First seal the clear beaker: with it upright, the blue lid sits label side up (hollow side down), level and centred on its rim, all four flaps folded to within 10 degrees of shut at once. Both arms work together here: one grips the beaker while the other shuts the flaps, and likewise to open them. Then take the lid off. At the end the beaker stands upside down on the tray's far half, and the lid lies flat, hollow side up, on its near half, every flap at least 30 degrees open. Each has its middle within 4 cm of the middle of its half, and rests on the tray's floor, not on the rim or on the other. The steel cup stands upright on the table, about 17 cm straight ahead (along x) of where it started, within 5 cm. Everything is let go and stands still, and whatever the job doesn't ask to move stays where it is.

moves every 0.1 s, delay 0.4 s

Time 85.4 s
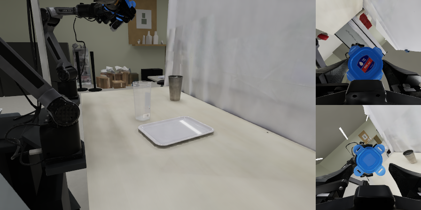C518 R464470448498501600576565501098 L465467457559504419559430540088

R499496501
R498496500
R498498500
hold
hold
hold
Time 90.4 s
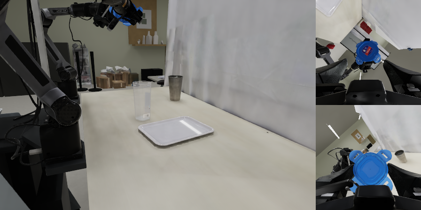C518 R473475455507512599576563487088 L459470465562514423554421528099

R520543491483507504500 L505508508516495492500
R519545490482507504500 L507509508517495491500
R517543490483506504500 L507508508516495491500
R518544489483506504500 L509512508516496492500
R518545488483507504500 L510515507517496492500
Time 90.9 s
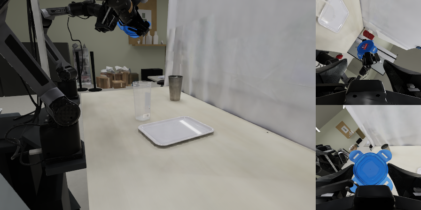C518 R480489450516533593574558467088 L459475467566527430548413512099

R516544488483506504500 L510515506516496492500
R517544488483507503500 L512517505516496491500
R517545488483507503500 L513519504516496490500
R517544488484507502500 L514519503516497490500
R518544488484507501500 L514521501516498490500
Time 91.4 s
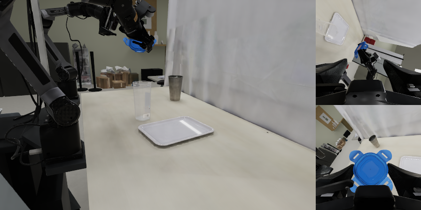C518 R486504445521554582570550449088 L461480469572534439539408495099

R518543487484507500500 L514523499516498491500
R519543487484507500500 L515527498516499491500
R519544487485507500500 L515529497516499491500
R519544487486507499500 L514529496516500491500
R519544487486506499500 L513529495516500491500
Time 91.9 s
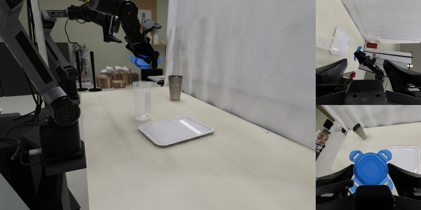C518 R491521439526572565564538433088 L464487469577536448529407478099

R514531491490505499500 L510521497512500493500
R514531491491504499500 L509521497512500493500
R515534490491504498500 L509523496513501493500
R517541488489505498500 L509528495515502492500
R514532491491504499500 L507522497512502493500
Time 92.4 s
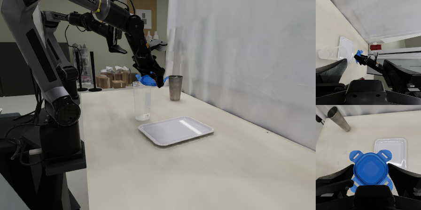C518 R497537433530584546558522422088 L468499467581538455519411460099

R513532490492504499500 L506521497512502493500
R513535489493504499500 L505521497513503492500
R514541487492504499500 L505525496513503492500
R511533490494504500500 L504520497510503493500
R511533489495504500500 L504518497510503493500
